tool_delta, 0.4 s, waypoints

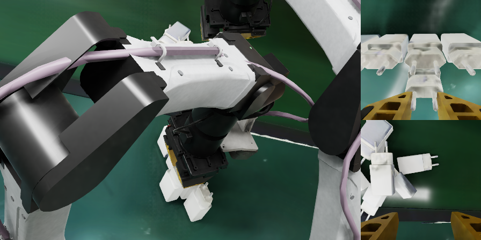R 243 546 597, 20 93 31, 97 -24 9, 48. L 175 610 349, 0 100 1, 38 1 -93, 21. Camera 704, 22 79 57, 96 -27 0

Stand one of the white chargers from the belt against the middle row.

R500500500500500500501 L500501504500500501522
